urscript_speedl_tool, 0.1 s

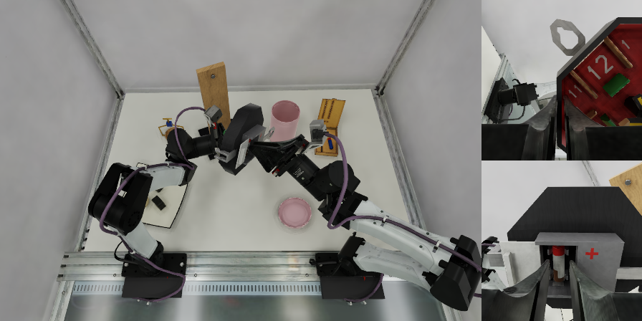R 23 585 371, -71 -33 63, 39 55 73, 19. L -6 690 429, 98 -17 12, -15 -98 -15, 5. Camera 970, -3 87 49, 100 3 0

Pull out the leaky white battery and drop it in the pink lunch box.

speedl(in_tool([0.000, 0.000, 0.000, 0.00, 0.00, 0.00]), a=5) # right
rq_move(200) # right
speedl(in_tool([0.000, -0.005, 0.007, 0.00, 0.00, 0.00]), a=5) # left
rq_move(255) # left
